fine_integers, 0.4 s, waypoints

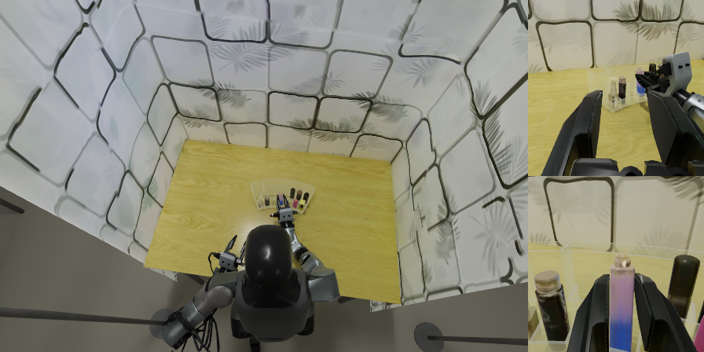R 377 -37 72, 98 18 12, 18 -98 0, 17. L 173 110 158, 92 -38 3, -38 -93 -1, 34. Camera -109 9 1177, 47 2 -88, 1 -100 -2
37687,-3692,7158,-19931,-1834,-22374,1664,17333,10976,15753,19800,-4000,20383,3425

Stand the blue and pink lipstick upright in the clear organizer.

37631,-3721,7037,-20010,-1954,-22305,2968,17336,10956,15702,19776,-4033,20382,3480
